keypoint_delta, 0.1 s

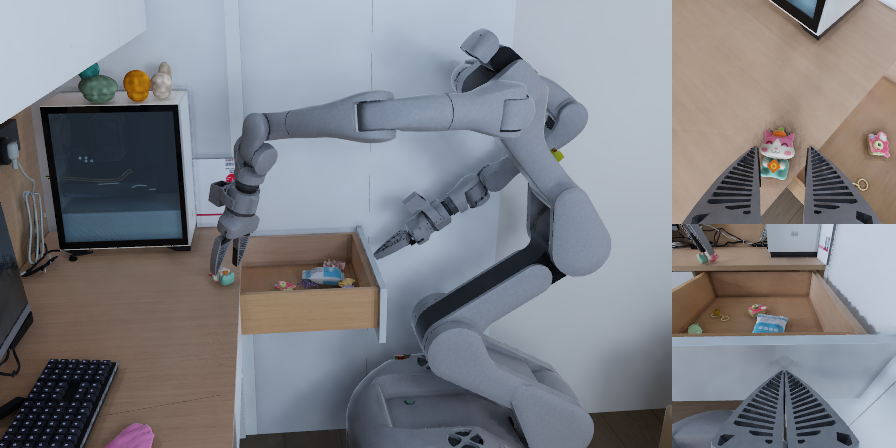R 126 822 1988, -81 57 -8, -10 1 100, 0. L -279 723 1682, -28 93 23, 64 0 77, 62. Camera 768, 0 34 94, 100 0 0

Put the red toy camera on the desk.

R500500500500500500500500500 L533477536504501500502501490
